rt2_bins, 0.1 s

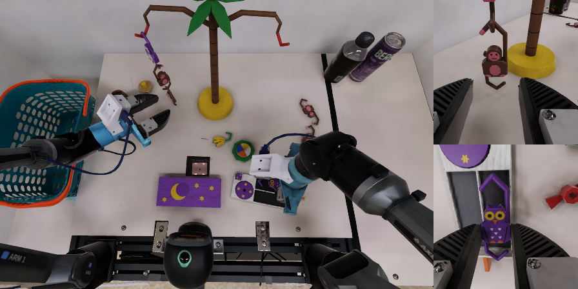R 184 -195 41, -13 0 -99, 97 -21 -13, 31. L 400 141 72, 61 -74 -30, -77 -63 -1, 46. Camera 140 -27 583, 28 1 -96, 1 -100 -1

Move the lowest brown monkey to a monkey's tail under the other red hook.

0 128 128 128 128 128 128 186 128 127 128 128 128 128 126
